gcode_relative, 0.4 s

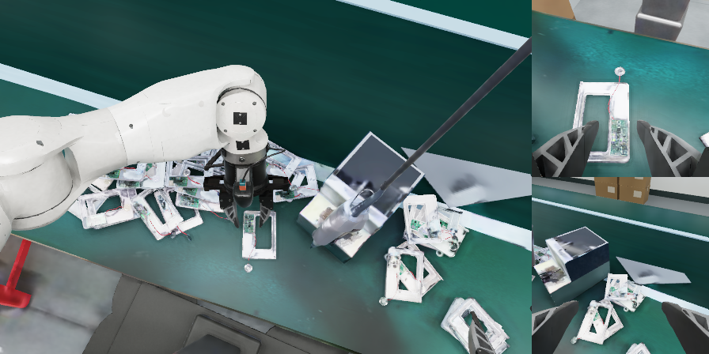R 264 -395 226, 76 33 -56, 42 -91 2, 82. L 315 -6 36, -56 -18 -81, -31 95 0, 39. Camera 185 -83 832, 27 9 -96, 32 -95 0

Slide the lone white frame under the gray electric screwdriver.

T2 G91 G1 X-0.2 Y-1.2 Z0.1 A0.4 B0.1 C0.3 S38.0
